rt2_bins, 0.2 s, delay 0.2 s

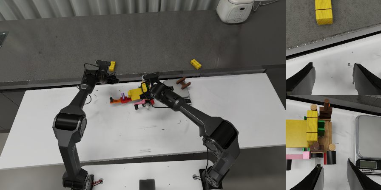R 381 -63 186, 52 0 -85, 20 -97 12, 30. L 521 192 135, 55 -13 -83, -28 -96 -3, 49. Camera -98 10 933, 53 -1 -85, -5 -100 -2

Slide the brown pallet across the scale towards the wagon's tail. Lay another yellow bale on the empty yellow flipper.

0 135 112 130 128 133 134 176 140 129 127 125 121 134 126
